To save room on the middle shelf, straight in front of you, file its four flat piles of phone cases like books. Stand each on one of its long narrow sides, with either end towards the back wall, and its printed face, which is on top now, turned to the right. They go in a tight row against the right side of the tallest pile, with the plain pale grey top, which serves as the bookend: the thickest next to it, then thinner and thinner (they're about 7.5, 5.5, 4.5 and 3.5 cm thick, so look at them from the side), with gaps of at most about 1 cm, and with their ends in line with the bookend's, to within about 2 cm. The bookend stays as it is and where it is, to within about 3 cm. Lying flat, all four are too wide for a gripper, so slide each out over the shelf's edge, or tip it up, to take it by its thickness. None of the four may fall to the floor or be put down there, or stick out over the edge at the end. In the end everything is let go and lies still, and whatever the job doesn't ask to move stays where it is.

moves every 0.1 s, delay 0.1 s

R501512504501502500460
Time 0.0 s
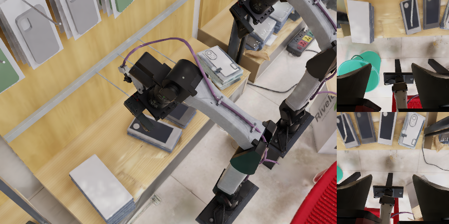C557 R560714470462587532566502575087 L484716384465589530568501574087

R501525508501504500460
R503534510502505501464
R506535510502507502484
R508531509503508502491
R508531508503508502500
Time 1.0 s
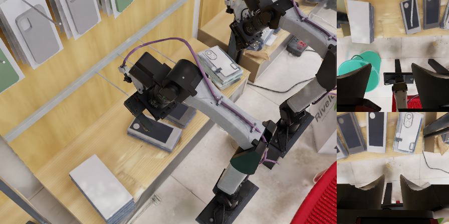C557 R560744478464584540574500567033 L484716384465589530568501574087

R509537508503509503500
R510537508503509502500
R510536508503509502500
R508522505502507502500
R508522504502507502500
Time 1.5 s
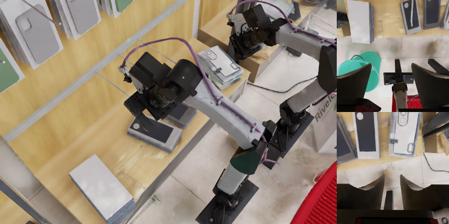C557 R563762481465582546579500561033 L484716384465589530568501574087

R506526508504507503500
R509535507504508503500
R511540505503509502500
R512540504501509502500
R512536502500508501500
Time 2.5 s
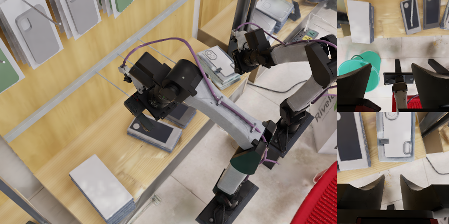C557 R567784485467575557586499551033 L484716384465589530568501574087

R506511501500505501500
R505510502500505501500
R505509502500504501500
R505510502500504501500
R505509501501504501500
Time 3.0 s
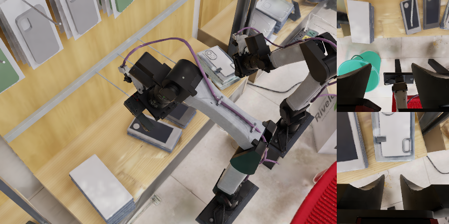C557 R568789485468574558587500549033 L484716384465589530568501574087

R504507501500504501500
R504505501500503500500
R503502502
R503501502
R503501502
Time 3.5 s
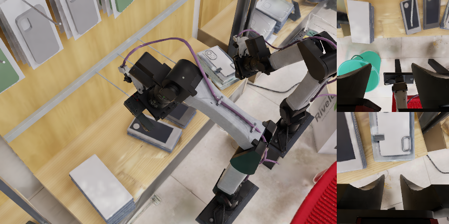C557 R569791485468574559588500548033 L484716384465589530568501574087

R502501502
R502500502
R502501501
R502501501
R502501501
R502500501
R502500501
R501500501
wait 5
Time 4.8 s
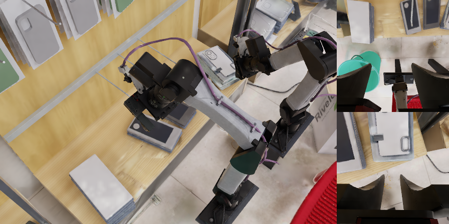C557 R569791485469574560588499547033 L484716384465589530568501574087

R493501514
R485501526501501501500
R483497530
R477490538505501503500
R473489542506500504500
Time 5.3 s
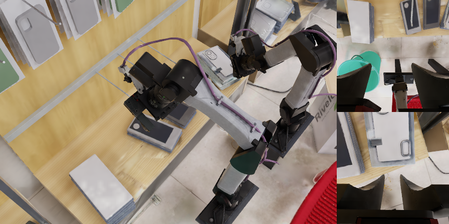C557 R567794490470576558589500546033 L484716384465589530568501574087

R471492545505500503500
R477492534504500503500
R476492534504500503500
R474493537505499503500
R470494544505499503500
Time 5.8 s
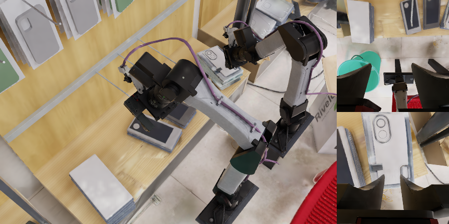C557 R559795503470573561590500544033 L484716384465589530568501574087

R476493533505499502500
R475493533505499503500
R472494536505499503500
R467496542506499503500
R473495532505499503500
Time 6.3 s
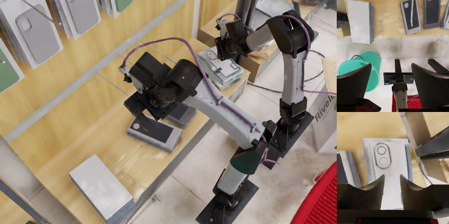C557 R552796517469570564590501543033 L484716384465589530568501574087

R473495531505499503500
R470495535505499503500
R466496541506498503500
R472496529504498502500
R473498528504498502500
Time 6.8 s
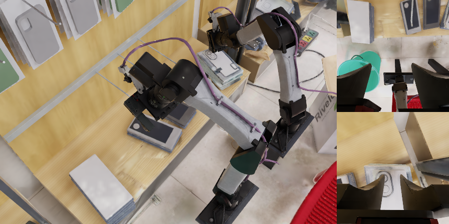C557 R544797530467566568590501543033 L484716384465589530568501574087

R471499532505499502500
R467500538505499503500
R474499526504499502500
R474501526504499502500
R471503530504499502500
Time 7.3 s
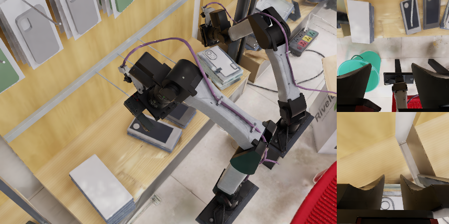C557 R537800542466562570590501543033 L484716384465589530568501574087

R474503525504498502500
R483509509498498499500
R490512498493498496500
R491511496492498495500
R491510496492498496500
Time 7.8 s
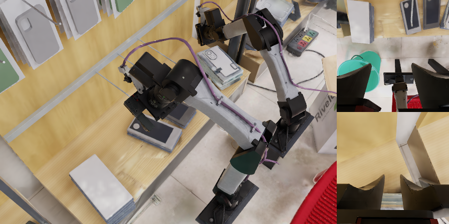C557 R534806547468567567591500542033 L484716384465589530568501574087

R491507497494498497500
R490505497496498498500
R494501491498498499500
R497499485498498499500
R503499473496497498500
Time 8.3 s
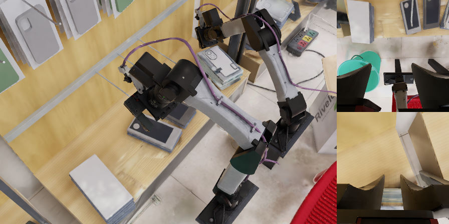C557 R536810544472575560591500542033 L484716384465589530568501574087

R506493465496496498500
R508488461496495498500
R506487462496494499500
R499485475498494500500
R497484480500494501500
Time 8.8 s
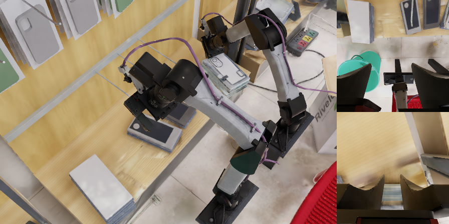C557 R543813530476581553590499543033 L484716384465589530568501574087

R497484480500493501500
R498485478499493500500
R496486482500493500500
R494486485500493501500
R494487487500494501500
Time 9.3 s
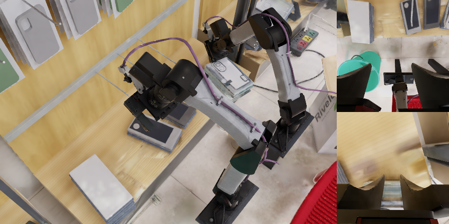C557 R546812522476583550590499544033 L484716384465589530568501574087

R494487489500494501500
R494488489500494501500
R494488489500494501500
R494488489500494501500
R493488491501494501500
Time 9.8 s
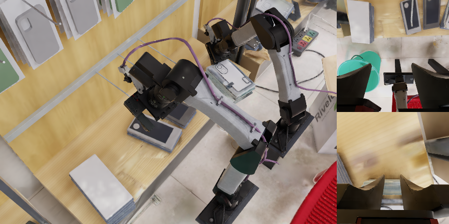C557 R548812519476584548589499545033 L484716384465589530568501574087

R492489493501494501500
R491489495501495501500
R491489496501495501500
R490489496501495501500
R490489497501495501500
R490489497502495501500
R490489497502495501500
R491489496501495501500
R491489497501495501500
R491489497501495501500
R491489497502495501500
R490489497502495501500
R491489496501495501500
R491488497501495501500
R491488497502495501500
R485482506506495504500
R480476514510495506500
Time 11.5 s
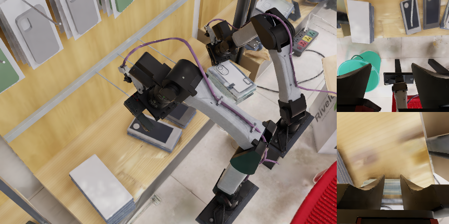C557 R548812518476584548589499546033 L484716384465589530568501574087

R477470520513495508500
R476468521514495508500
R478469517512495507500
R480470513510495506500
R484471508508492501500
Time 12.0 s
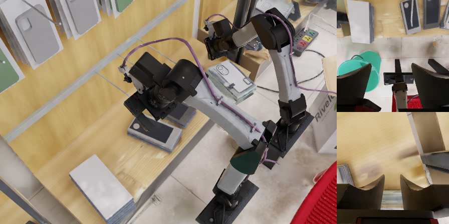C557 R544807525470575559589500546033 L484716384465589530568501574087

R486470505508490497500
R488467501507485491500
R489463500507482487500
R490458502509480485500
R490452507511479485500
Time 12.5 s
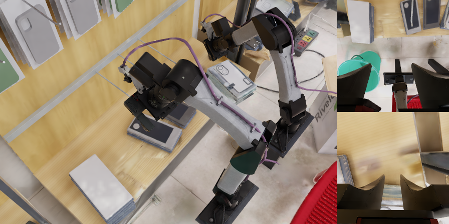C557 R545805521471579554582491556033 L484716384465589530568501574087

R492451505512478484500
R494452504511478484500
R496455501510478483500
R497457500510479483500
R498460498510479483540
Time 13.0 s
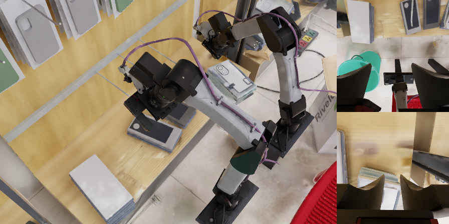C557 R548797517478584549562473573033 L484716384465589530568501574087

R499461497510479483540
R501465495508479482537
R503470492507479481516
R505475491506479481508
R506478489506479481500
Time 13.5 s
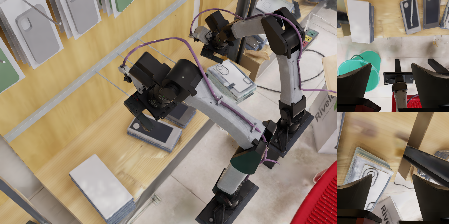C557 R551790512488587548536459584087 L484716384465589530568501574087

R509482486504480480500
R509485484503480479500
R509486484503480479500
R509486484503480479500
R509486485503480479500
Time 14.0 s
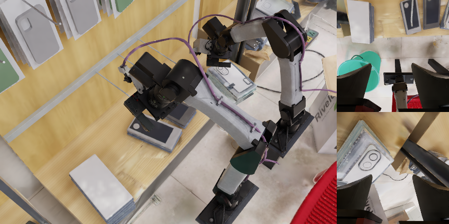C557 R557789505500589546504454589087 L484716384465589530568501574087

R509486485503480479500
R509487485503481479500
R509488485503481479500
R508488486502481479500
R508489485502481478500
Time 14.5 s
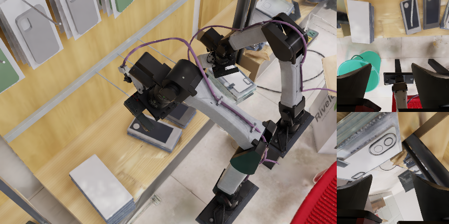C557 R562789497515587547470458586087 L484716384465589530568501574087

R507489486502481479500
R507489485502481478500
R506489486502482478500
R505489486502482478500
R504490486502482479500
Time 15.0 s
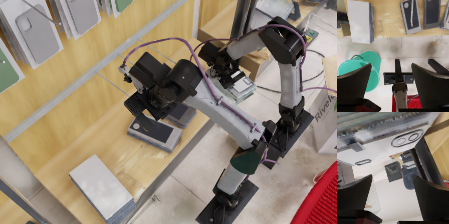C557 R566789491527582551445470578087 L484716384465589530568501574087

R505491486501482478500
R503492486501482477500
R502493487501482477500
R500495486501482477500
R500498485501483476500
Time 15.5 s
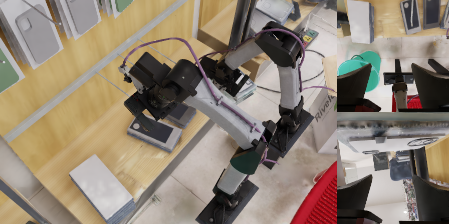C557 R568788484536573558423488563087 L484716384465589530568501574087

R499499485501482475500
R497498485501482476500
R495496485501482476500
R493496485501482476500
R491497485501482476500
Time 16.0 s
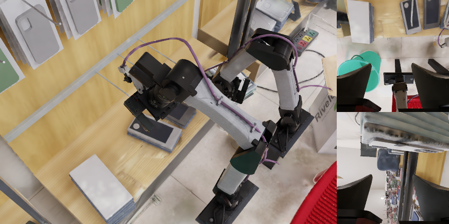C557 R567789477542561567412512545087 L484716384465589530568501574087

R491497486501483476500
R490497486502483477500
R488497487502483478500
R486498487502482478500
R486499488502482477500
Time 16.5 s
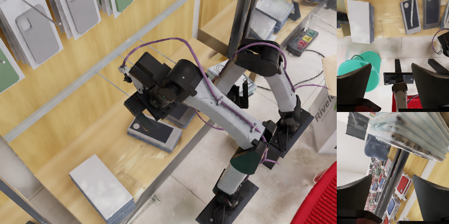C557 R565789471544550574411536529087 L484716384465589530568501574087

R486501488501483477500
R485502489501483477500
R484503489501484478500
R484504489502484479500
R485506490502484479500
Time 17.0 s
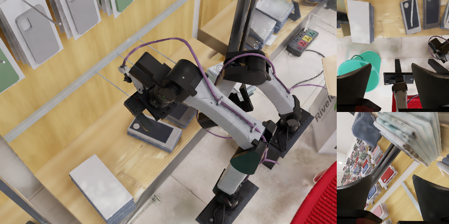C557 R564791466542536583422561513087 L484716384465589530568501574087

R486507490502484478500
R487508490501484477500
R487509490501484477500
R489510490501485476500
R490511491502485476500
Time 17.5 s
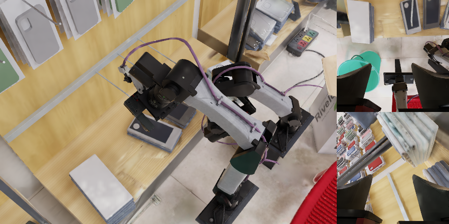C557 R562795462536524590441581502087 L484716384465589530568501574087

R490512491502485476500
R491512491501485476500
R491512492501485476500
R492512493502486475500
R494513493502486474500
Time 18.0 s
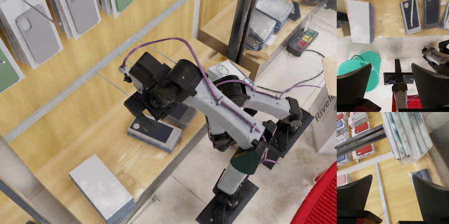C557 R562800460526513596467594496087 L484716384465589530568501574087

R494514493502486476500
R493515494501488479500
R493515496501490482500
R493511496501493487500
R493510497500495491500
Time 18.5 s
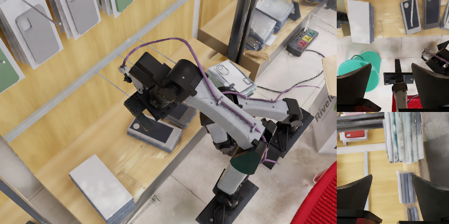C557 R563805459516505599492600496087 L484716384465589530568501574087

R493510497500497495500
R494511498500498496500
R495511499500498496500
R496510499500499496500
R496511499500499497500
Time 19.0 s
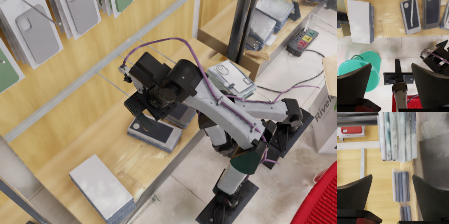C557 R562809458515504599495600496087 L484716384465589530568501574087

R496509499500499497500
R497505499500499497500
R497503499500499497500
R497502499500499497500
R497502498500499497500
R497502498500499497500
R497502499500499497500
R498502499
R497502499500499497500
R497502499500499497500
R497502498500499497500
R497502498500499497500
R498502499500499497500
R498501499
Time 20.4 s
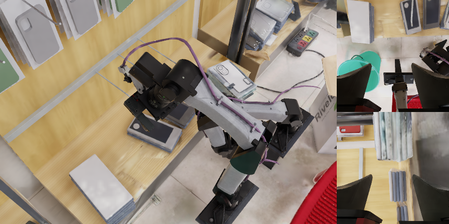C557 R561811458515504599496600496087 L484716384465589530568501574087

R498501499
R507505505500502497500
R516508510499506497500
R516507513499508496500
R511503512499508494500
R506501511499507494500
R503502510499507495500
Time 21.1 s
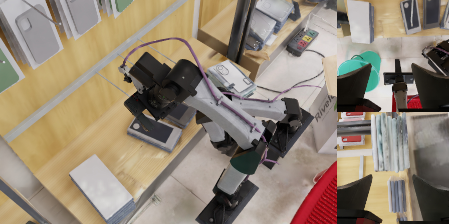C557 R566812462524505597494600496087 L484716384465589530568501574087

R500502511499507496500
R499502511499507496500
R499501511499507496500
R499501511499507497500
R500501512499507497500
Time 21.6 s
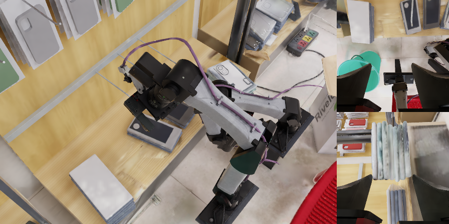C557 R568813468535505593496600497087 L484716384465589530568501574087

R500501512499507497500
R500500511499507497500
R498501510499506498500
R499501509499505498500
R499501508499505498500
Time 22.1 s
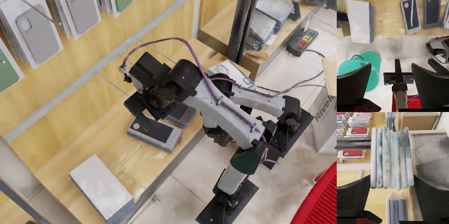C557 R569813472544504590496600497087 L484716384465589530568501574087

R499500508499505497500
R499500508499505498500
R500501505499503499460
R500501503499502499460
R498501501499501498460
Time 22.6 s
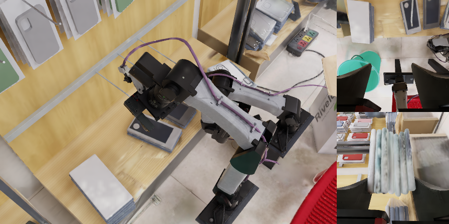C557 R570812475549504587496600497073 L484716384465589530568501574087

R498501501499500498460
R498501501499500498460
hold
hold
hold
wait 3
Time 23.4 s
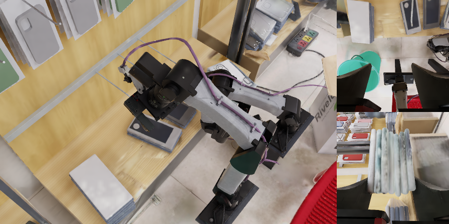C557 R569812475549504587496600497073 L484716384465589530568501574087

hold
hold
R500488500
R500476500
R497461498500501501490
R495450497501503507490
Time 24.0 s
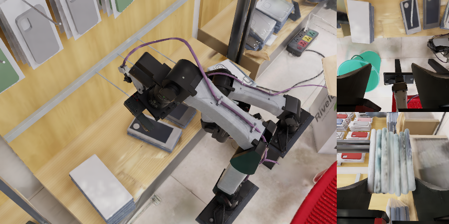C557 R570810475549504587501600495073 L484716384465589530568501574087

R490442489502505516490
R488438481501507521490
R480444468497506523490
R474453460494505524490
R474469459492504521490
